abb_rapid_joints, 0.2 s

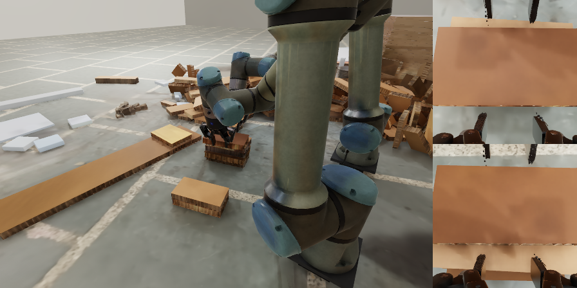R joints 87 -76 115 -123 -71 73, 489 -63 135, -8 33 -94, 97 25 0, 50. L joints 60 -82 130 -153 -104 -135, 453 79 137, 8 -33 -94, -97 -25 0, 51. Camera 4 728 604, 50 -70 -51, -81 -58 0
T_ROB_R: MoveAbsJ [87.3,-75.7,114.9,-123.4,-71.5,72.6], vmax, fine, tool0;
T_ROB_R: g_MoveTo 50.3;
T_ROB_L: MoveAbsJ [60.1,-82.0,129.7,-152.6,-104.0,-135.4], vmax, fine, tool0;
T_ROB_L: g_MoveTo 50.8;

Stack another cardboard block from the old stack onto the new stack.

T_ROB_R: MoveAbsJ [88.5,-74.3,115.7,-125.9,-71.3,73.9], vmax, fine, tool0;
T_ROB_R: g_MoveTo 50.5;
T_ROB_L: MoveAbsJ [59.2,-79.5,129.7,-155.4,-103.8,-136.4], vmax, fine, tool0;
T_ROB_L: g_MoveTo 50.2;
